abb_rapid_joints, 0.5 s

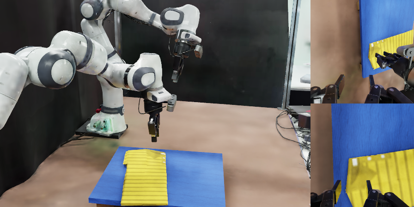R joints 65 38 -2 -79 -2 120 58, 342 126 182, 6 1 -100, 8 -100 -1, 48. L joints 0 -26 -8 -134 -32 101 1, 378 348 382, -13 -47 -87, 5 -88 47, 46. Camera 668 -1144 765, -24 92 -31, 97 25 0
T_ROB_R: MoveAbsJ [64.6,37.8,-2.5,-79.5,-1.9,119.8,58.5], vmax, fine, tool0;
T_ROB_R: g_MoveTo 47.5;
T_ROB_L: MoveAbsJ [0.0,-25.9,-8.0,-133.9,-32.4,101.4,1.4], vmax, fine, tool0;
T_ROB_L: g_MoveTo 46.5;

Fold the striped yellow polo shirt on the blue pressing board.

T_ROB_R: MoveAbsJ [63.9,43.5,-1.9,-69.0,0.9,112.9,63.6], vmax, fine, tool0;
T_ROB_L: g_MoveTo 46.9;
